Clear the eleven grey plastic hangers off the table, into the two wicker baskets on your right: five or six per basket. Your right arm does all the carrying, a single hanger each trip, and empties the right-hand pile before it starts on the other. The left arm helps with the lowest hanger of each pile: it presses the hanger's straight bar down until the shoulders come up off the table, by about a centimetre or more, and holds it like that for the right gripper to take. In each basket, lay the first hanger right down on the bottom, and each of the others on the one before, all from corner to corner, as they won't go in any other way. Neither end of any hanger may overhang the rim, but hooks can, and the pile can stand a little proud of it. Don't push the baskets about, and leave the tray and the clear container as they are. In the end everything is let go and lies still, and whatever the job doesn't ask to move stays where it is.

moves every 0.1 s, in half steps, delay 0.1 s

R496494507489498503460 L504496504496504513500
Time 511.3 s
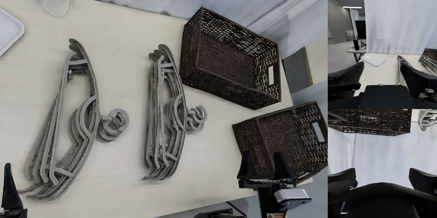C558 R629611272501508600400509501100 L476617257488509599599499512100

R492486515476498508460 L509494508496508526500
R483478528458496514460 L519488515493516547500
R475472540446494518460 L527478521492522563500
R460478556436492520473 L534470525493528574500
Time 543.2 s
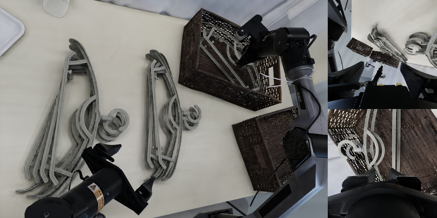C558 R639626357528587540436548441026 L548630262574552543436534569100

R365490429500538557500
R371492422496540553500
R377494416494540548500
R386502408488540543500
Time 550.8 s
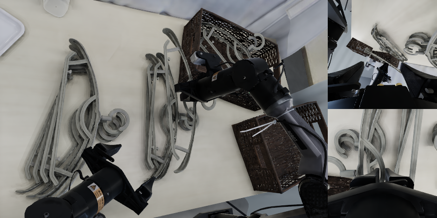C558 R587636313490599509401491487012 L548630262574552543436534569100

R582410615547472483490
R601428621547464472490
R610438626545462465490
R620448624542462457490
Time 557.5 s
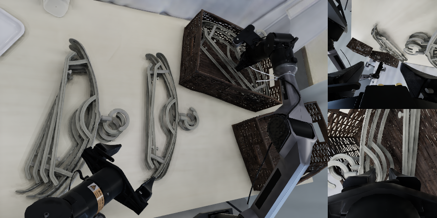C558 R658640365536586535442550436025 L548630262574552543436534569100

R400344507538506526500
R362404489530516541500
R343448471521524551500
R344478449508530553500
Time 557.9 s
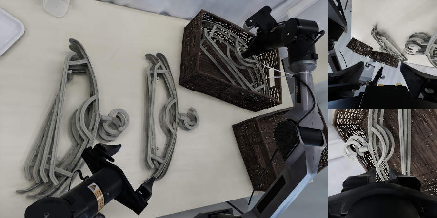C558 R642622363526586543432549445025 L548630262574552543436534569100

R352488440503534554500
R365490429498536550500
R370492420495538547500
R379498410491540540500
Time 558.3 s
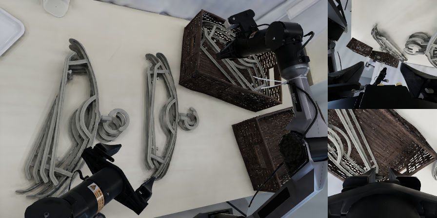C558 R618627350510594533413524457025 L548630262574552543436534569100

R386504405488542537500
R397514399485542532500
R405522396483542528500
R419534395483542522500
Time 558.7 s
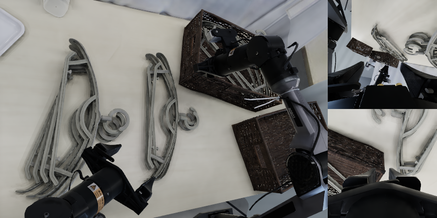C558 R600635330500599516403504476025 L548630262574552543436534569100

R427542396483540519500
R439550415488536516500
R448556432492534512500
R462550471502524510500
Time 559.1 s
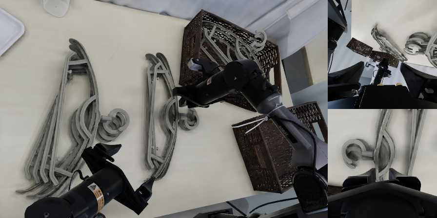C558 R591647307497600497400497497025 L548630262574552543436534569100

R470542503512514508500
R477516528517508508500
R482498535517504508500
R485486535516504506500
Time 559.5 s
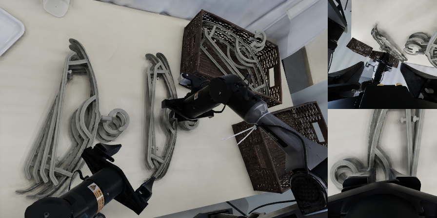C558 R588656301497600493400497504025 L548630262574552543436534569100

R485482535516502506500
R486482533516502506500
R486482533516502506500
R487482529513502506500
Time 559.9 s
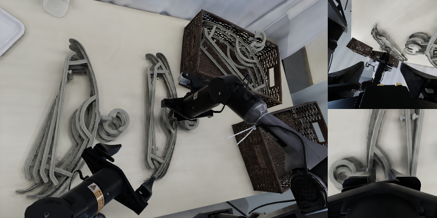C558 R588656302496600495400496505025 L548630262574552543436534569100

R490484523510500504500
R495488514506500503500
R497492506
R499494501
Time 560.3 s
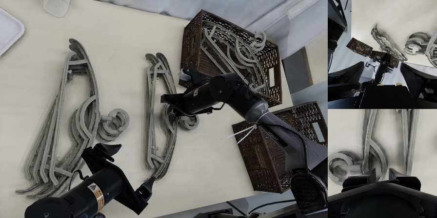C558 R586655305494600499400494505025 L548630262574552543436534569100

hold
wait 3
R500514500
R499526501
R497536500
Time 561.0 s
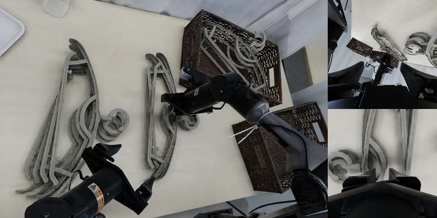C558 R586654306494600501400494505025 L548630262574552543436534569100

R497544497
R500544494
R500542494
R501534493
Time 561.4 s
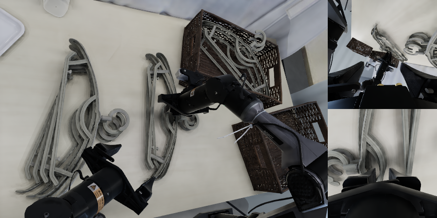C558 R586658306493600502400493505025 L548630262574552543436534569100

R501530493
R500524492
R500520492
R502516491
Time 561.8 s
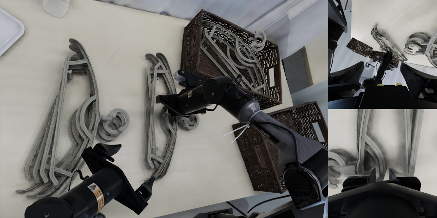C558 R585661307493600502400493505025 L548630262574552543436534569100

R502516491
R502516491
R502512491
R503508494
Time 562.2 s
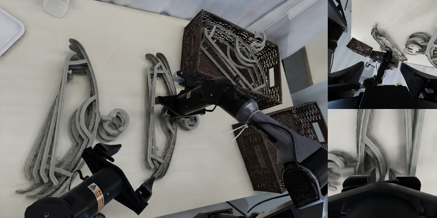C558 R585662306494600501400494505025 L548630262574552543436534569100

hold
hold
hold
hold
R500500500500500500474
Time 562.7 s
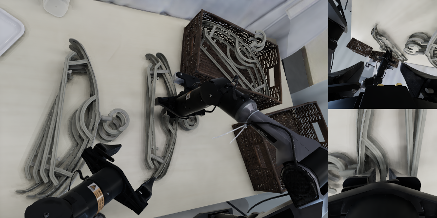C558 R586663305494600500400494506025 L548630262574552543436534569100

R500500500500500500474
R500500500500500500489
R500500500500500500489
R500500500500500500489
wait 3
R500488500
R500474500
R500458500
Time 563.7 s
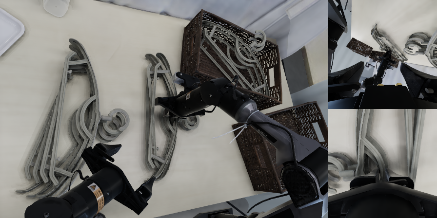C558 R586663305494600500400494506012 L548630262574552543436534569100

R500442503
R499420504
R499406504
R500428503
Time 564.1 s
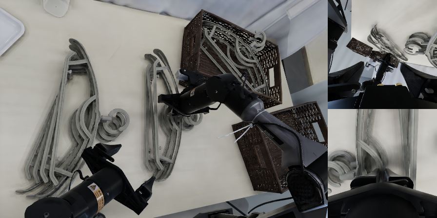C558 R585655305493600499400493505011 L548630262574552543436534569100

R501456501
R503478500
R504486501
R503486503
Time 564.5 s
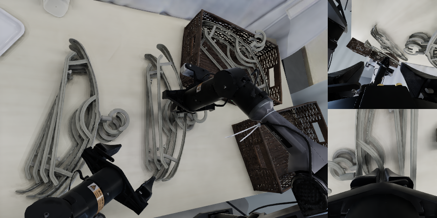C558 R585649305493600499400493505011 L548630262574552543436534569100

R502490504
R500494503
R501498501
hold
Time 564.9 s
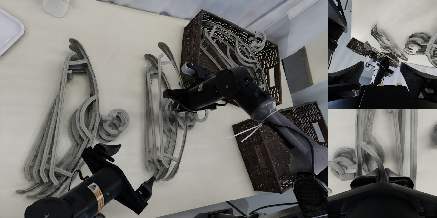C558 R585648306493600500400493505011 L548630262574552543436534569100

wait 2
R507478517508496500490
R513454533516494501490
R527418562527488500490
R545394584535484497490
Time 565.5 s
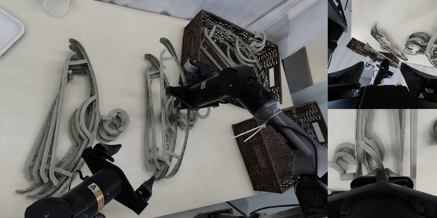C558 R585643309493600505400493503011 L548630262574552543436534569100

R572396605540476488490
R588406617544468481490
R604422623544462472490
R611432624544460467490
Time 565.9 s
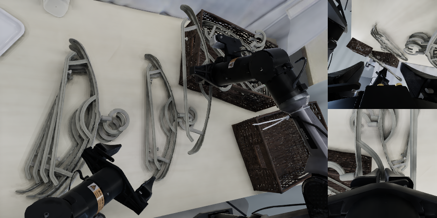C558 R596626326496596526401499489011 L548630262574552543436534569100

R620440624540460458490
R624444620539462454490
R632444611534466447490
R639442603532468443490
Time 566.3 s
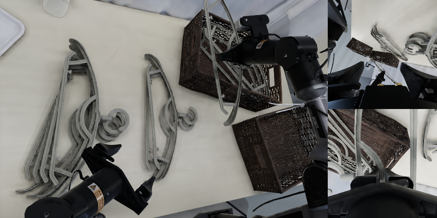C558 R615616345508588547407524471011 L548630262574552543436534569100

R649448591527472441490
R657454582521476438490
R651482577516482447490
R643508575512488457490
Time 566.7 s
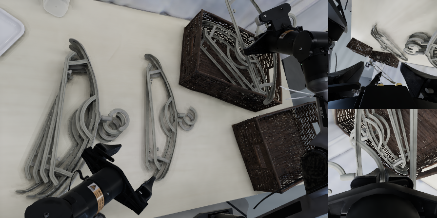C558 R639607359526576560425555464011 L548630262574552543436534569100

R609526561508492473490
R583532548506494484490
R545518530505496491490
R522504520507496495490
